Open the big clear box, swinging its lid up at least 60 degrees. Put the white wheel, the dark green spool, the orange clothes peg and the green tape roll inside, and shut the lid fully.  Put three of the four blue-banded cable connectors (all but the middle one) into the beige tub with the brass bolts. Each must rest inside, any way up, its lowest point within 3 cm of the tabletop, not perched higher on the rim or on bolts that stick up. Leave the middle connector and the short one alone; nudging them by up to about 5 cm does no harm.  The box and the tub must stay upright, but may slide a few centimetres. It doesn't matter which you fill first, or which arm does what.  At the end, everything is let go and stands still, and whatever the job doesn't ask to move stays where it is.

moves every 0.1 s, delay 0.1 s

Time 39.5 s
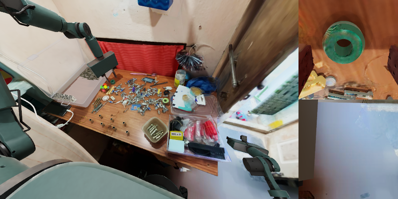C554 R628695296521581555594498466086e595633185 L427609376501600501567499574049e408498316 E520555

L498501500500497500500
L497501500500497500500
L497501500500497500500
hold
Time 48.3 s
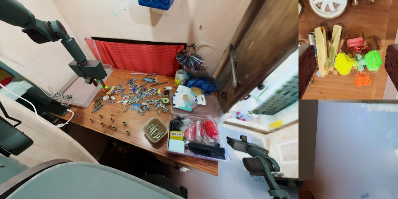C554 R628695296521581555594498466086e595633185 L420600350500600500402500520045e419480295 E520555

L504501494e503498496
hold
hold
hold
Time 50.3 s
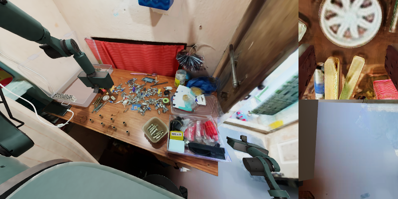C554 R628695296521581555594498466086e595633185 L423613348500600501402500517045e417484301 E520555

L500503500
L500503500
L500503500
L500503500
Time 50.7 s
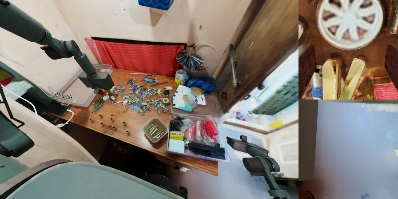C554 R628695296521581555594498466086e595633185 L423614348500600501402500517045e417485301 E520555

L500503500
L500503500
L500503500
L500503500
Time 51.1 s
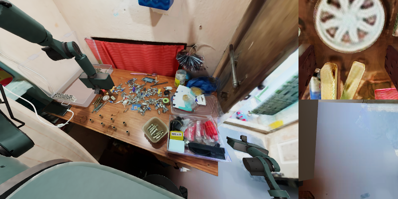C554 R628695296521581555594498466086e595633185 L423615348500600501402500517045e417485302 E520555

L500503500
L500503500
L501503500
hold
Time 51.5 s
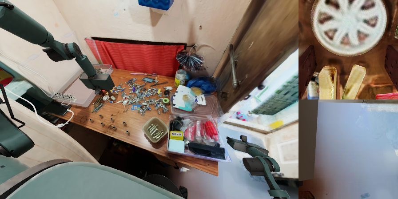C554 R628695296521581555594498466086e595633185 L423616348500600501402500517045e416485303 E520555

L500500500
hold
L500500500
hold
L500499495500508500500
L500499491500515500500
L499500489500517500500
L498500489500517500500
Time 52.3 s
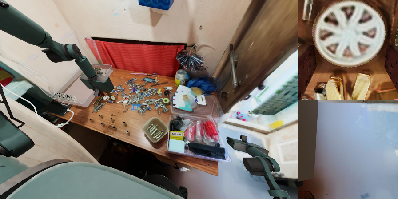C554 R628695296521581555594498466086e595633185 L423616345500600501406500535045e414485302 E520555

L499500493500510500500
L500500498500504500500
L500500500500501500460
L500500500500500500460
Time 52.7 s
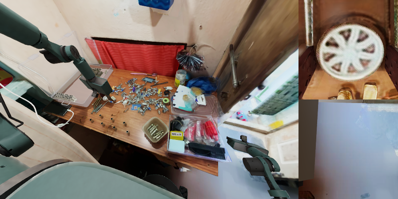C554 R628695296521581555594498466086e595633185 L422616344500600501410500544042e412484301 E520555

L500500500500500500461
L500500500500500500461
L500500500500500500461
L500495500
L500490500
L500469500
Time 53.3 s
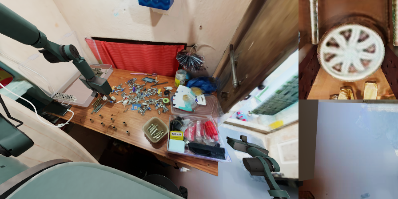C554 R628695296521581555594498466086e595633185 L423614343501600501410500544040e411482298 E520555

L500450500
L487452507
L474461512
L483480508
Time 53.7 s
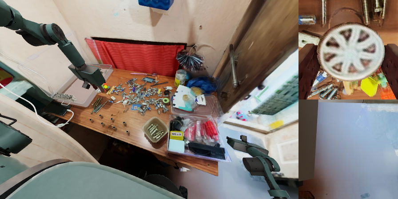C554 R628695296521581555594498466086e595633185 L417596345500600500410500544040e410476290 E520555

L496495503
hold
hold
L499500500500501500490e499500501
L497500502500504500490e497501502
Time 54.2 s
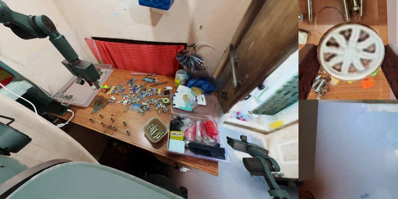C554 R628695296521581555594498466086e595633185 L416594346500600501410500544040e407476289 E520555

L493501505500509500490e494502505
L489502507500512500490e490502506
L486502508500515499490e487503507
L484503509500518499490e485504508
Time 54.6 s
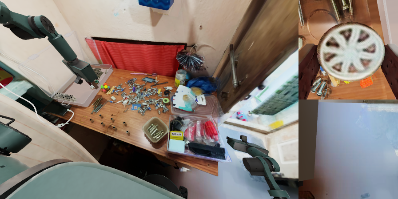C554 R628695296521581555594498466086e595633185 L412595349501600501420500560040e404476291 E520555

L481504511501519500490e483504509
L479505511501521500490e482505509
L478506510500522500490e481506510
L477507509500522501490e481507510
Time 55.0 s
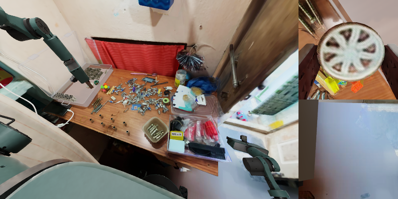C554 R628695296521581555594498466086e595633185 L404596353502600502440499580040e398478294 E520555

L476508508500522501490e482507509
L477509507500522500490e482508509
L478509506500520500490e483508508
L479509505500518500490e485507507
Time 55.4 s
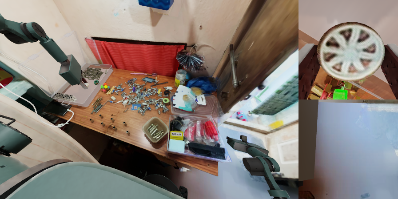C554 R628695296521581555594498466086e595633185 L393600356501600502473499596040e389481298 E520555

L482508504499516501490e487507507
L486507503499512501490e489506506
L489506502500509500490e492504504
L493503501500505500490e495502502
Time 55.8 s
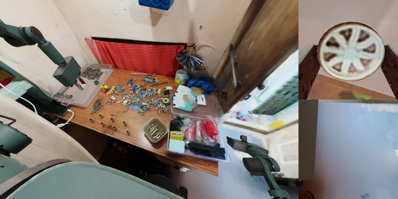C554 R628695296521581555594498466086e595633185 L387603358501600501492499600040e385484300 E520555

L497501500e498501501
hold
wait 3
L501506501
L501513501
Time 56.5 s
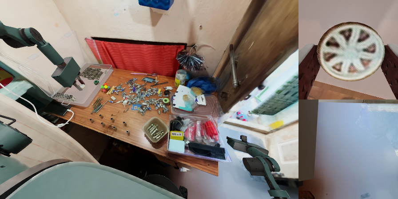C554 R628695296521581555594498466086e595633185 L386603358500600501493499600040e384484301 E520555

L501515500
L501514500
L500514501500501500490
L500515501
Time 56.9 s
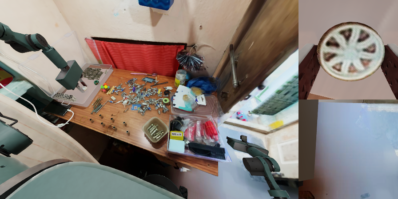C554 R628695296521581555594498466086e595633185 L386610359500600501494499600040e384487304 E520555

L501515500
L501511500
L500507500
L500504500499500500514
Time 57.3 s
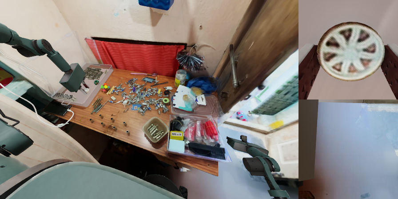C554 R628695296521581555594498466086e595633185 L387613359500600502495498600040e383489306 E520555

L500500500500500500511 B500500500
L500500500500500500508
L500498501
hold
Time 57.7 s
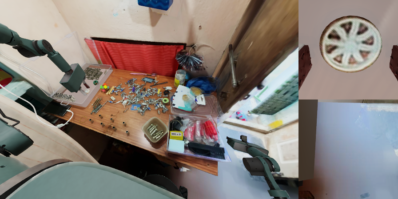C554 R628695296521581555594498466086e595633185 L387614359500600501495499600052e383489306 E520555

hold
hold
L500489500
L500478500
L500472501
